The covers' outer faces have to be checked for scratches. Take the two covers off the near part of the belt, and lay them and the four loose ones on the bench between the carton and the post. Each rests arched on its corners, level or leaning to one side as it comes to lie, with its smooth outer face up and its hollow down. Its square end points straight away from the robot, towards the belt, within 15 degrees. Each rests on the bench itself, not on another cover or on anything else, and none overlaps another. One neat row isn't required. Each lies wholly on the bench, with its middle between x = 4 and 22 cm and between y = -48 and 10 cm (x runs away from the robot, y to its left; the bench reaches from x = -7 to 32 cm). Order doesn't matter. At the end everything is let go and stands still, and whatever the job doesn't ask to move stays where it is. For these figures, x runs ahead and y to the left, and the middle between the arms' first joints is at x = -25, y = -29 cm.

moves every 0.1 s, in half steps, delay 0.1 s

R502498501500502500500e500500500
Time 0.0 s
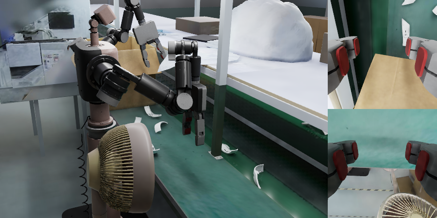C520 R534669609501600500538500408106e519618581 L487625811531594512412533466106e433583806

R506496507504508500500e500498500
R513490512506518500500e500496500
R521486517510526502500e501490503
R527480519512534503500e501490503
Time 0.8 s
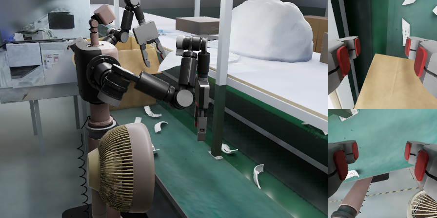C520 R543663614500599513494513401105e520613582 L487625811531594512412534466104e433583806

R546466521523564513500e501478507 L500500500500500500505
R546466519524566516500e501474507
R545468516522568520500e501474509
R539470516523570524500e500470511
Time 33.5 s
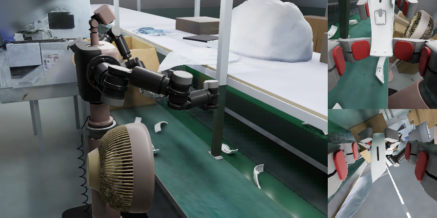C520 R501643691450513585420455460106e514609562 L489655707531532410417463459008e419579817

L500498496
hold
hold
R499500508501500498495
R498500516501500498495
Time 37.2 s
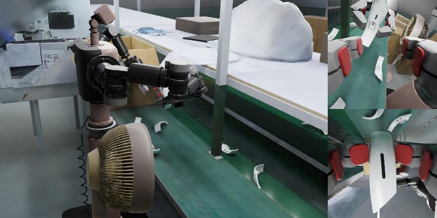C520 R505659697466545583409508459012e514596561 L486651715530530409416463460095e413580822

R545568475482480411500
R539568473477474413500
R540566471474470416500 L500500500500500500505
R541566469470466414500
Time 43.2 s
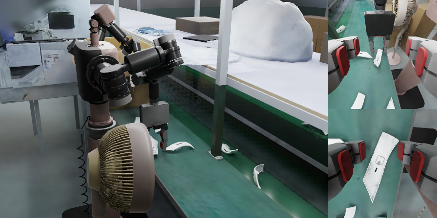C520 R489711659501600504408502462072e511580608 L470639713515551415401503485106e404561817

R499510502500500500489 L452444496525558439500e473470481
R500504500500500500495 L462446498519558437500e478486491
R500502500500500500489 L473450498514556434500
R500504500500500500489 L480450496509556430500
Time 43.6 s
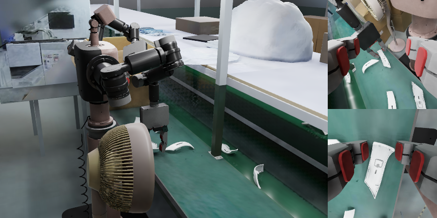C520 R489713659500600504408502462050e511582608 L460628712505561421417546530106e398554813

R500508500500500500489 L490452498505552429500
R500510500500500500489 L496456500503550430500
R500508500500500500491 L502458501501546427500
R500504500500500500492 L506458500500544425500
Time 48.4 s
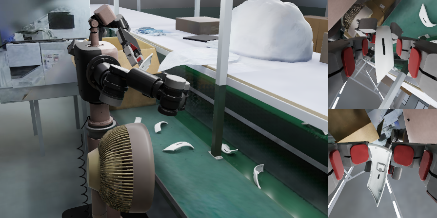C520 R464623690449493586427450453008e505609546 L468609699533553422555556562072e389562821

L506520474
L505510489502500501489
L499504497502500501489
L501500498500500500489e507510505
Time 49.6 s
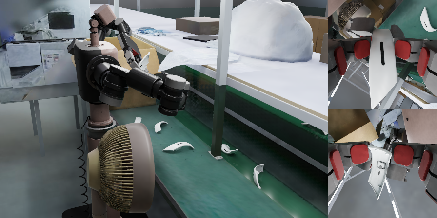C520 R463622690448492585428451452008e505609546 L470615692534555424552557564016e396560817

L501502498500500500495
R501500498497500501540 L500500500500500500495
R501500498497500501540 L500500500500500500495
R502500496500500500540 L500500500500500500505e507510505
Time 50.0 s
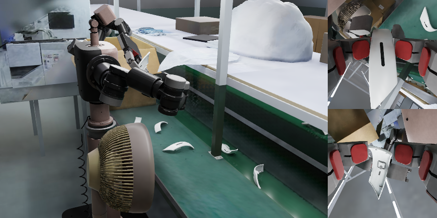C520 R463622690448493585428450452031e505609546 L470615692534555424552557564014e397560817

R504500495501500498540 Le509512506
R512502481500500500540
R519502469500500500520
R523504464 L496494509
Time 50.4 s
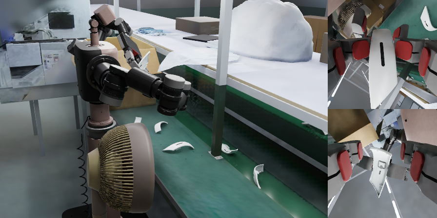C520 R465623687448493585428450452093e504608545 L470614692534555424552557564014e397561818

R523504464 L492488520
R515502480 L496504548515508489500
R506502496 L500524569529516477500
L510550582540526471500
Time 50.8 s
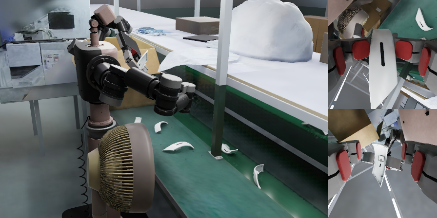C520 R468623682448493585428450452096e502607541 L468615698533559426558549565014e394561819

L514572588550534466500
L518582589553536465500
L519584587554538468500
L521584586553542470500
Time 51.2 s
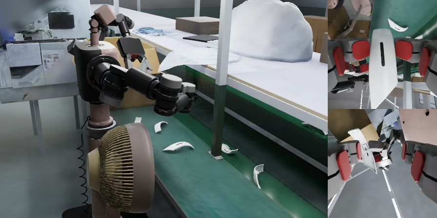C520 R468623682448493585428450452096e502607541 L471630717533575443582507556013e394561819

L524584585552544472500
L525584583554544474500
L525582583555546477500
L527582582554548479500
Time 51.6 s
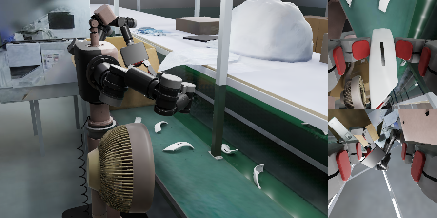C520 R468623682448493585428450452096e502607541 L475647734534587464594471521013e399559816

L530582581554548479500
L532582582556550479500
L532580580557550482500
L534578576558548485500
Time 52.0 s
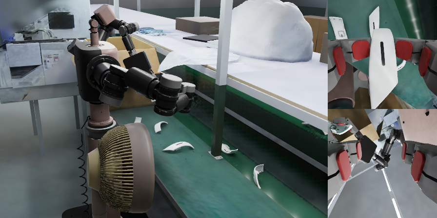C520 R468623682448493585428450452096e502607541 L481665752539591489586459470013e406558811

L536578575560550485500
L537576573560550490500e572506434
L538576571561548492500e582516419
L540576566563546493500
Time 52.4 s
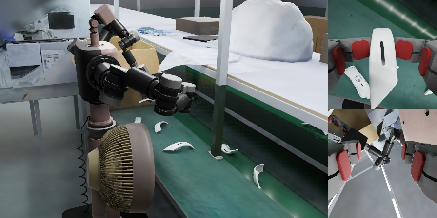C520 R468623682448493585428450452096e502607541 L488682768548587514564477427013e419558798

L541574564562544495500
L536566549552538499500
L530560534544530503500
R500500500500500500511 L520546515525516502500
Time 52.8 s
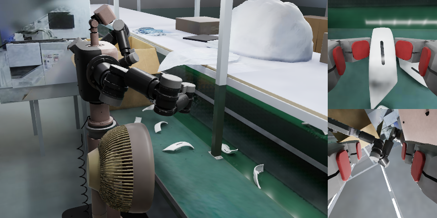C520 R468623682448493585428450452096e502607541 L495697782555576535539513409013e435566777

R500500500500500500511 L510536496507508499500
L510518491
L507506488
L507500488
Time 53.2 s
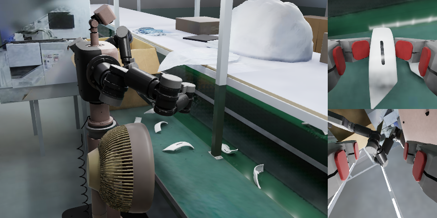C520 R468623682448493585428450452104e502607541 L496702785557573538534521408013e439573770

L507502488
L508502486
L508500486
L504500491
L502500494
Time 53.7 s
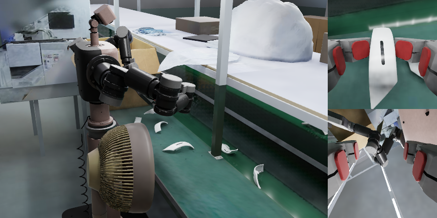C520 R468623682448493585428450452104e502607541 L496703785557573538534521408013e440573770

hold
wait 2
L499508502
L498516504501502498500
L495532507503504497500
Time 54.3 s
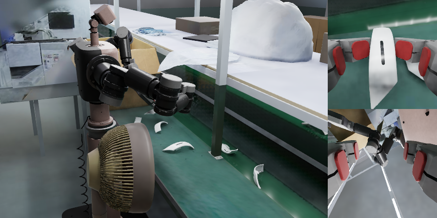C520 R468623682448493585428450452104e502607541 L497704784558573537534520408013e440575770

L493544508506506496500
L493536506503504497500
L494526504503504499500
L497512503503502499540
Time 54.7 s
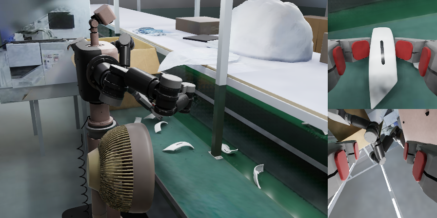C520 R468623682448493585428450452104e502607541 L496711785561570537532521408013e443583767

L498504499500500500540
L500500500500500500540
L502498501500500500526
L500498500500500500515
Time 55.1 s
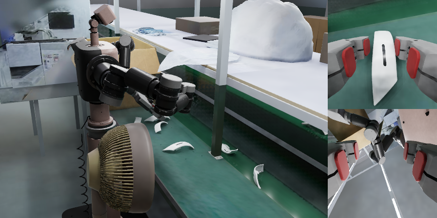C520 R468623682448493585428450452105e502607541 L496712785561570537531522407066e444585766

hold
L499488497500500500505
L500474494e493476512
L499442487e482446512
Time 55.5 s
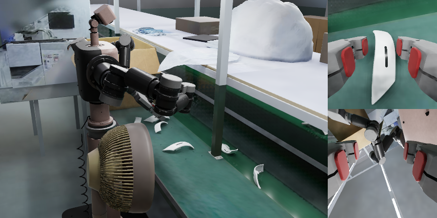C520 R468623682448493585428450452105e502607541 L495710785561570537531522408071e443582767

L495416481500500500505
L515446489505526519533
L532488500510552539536
L504496502481524536511
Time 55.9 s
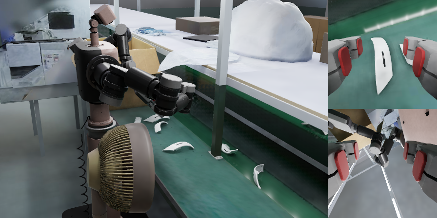C520 R468623682448493585428450452105e502607541 L496701781558576530513528405101e436569774

L465502486455490536500
L444494473448456528500e439494629
L423494462444430527500e445516614
L420492459452422524500
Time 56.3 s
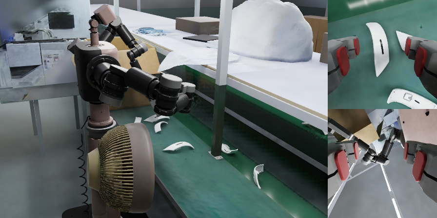C520 R468623682448493585428450452105e502607541 L487700779535593512522505403106e424560796

L420492463462422525500
L422490464471422525500
L422490464474420526500
L432492470481430525500
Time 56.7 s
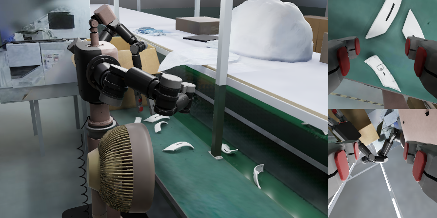C520 R468623682448493585428450452105e502607541 L470699771513599499574490434106e419562805

L443492477489442521500
L461494484494462515500
L476496490496476509500
L489498495498488504500
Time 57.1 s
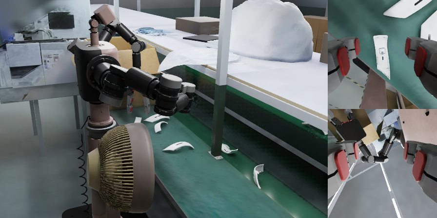C520 R468623682448493585428450452105e502607541 L459698766500600494594498466106e419561804

hold
hold
hold
R500500504496500509500 L499508497502500501495
R501502507491500516500 L499516497501498503495
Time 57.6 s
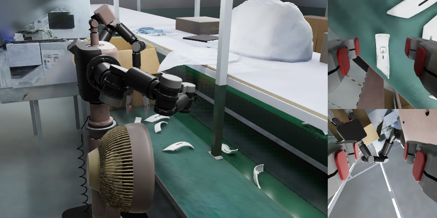C520 R469623682449493586428449453105e502607541 L458698766500600494595499469101e420561804

R502504516480500533500 L497534497503494503489
R504504523474500548500 L496550494505492504495
R506506528468500563500 L493556495503496503489
R506510533462500573500 L497554497502498501489
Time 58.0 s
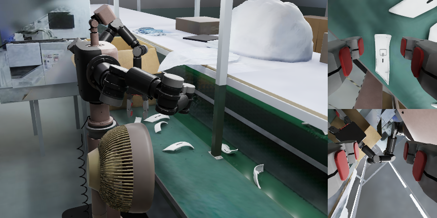C520 R470624686451492587447423464105e504607543 L458706765498600496596501473071e425564800

R509510532461498575500 L496538498500500500512
R510508530462498577500 L496524500499500502491
R511510526462498577500 L498512499500500500489
R513510522462496577500 L498504499500500500489
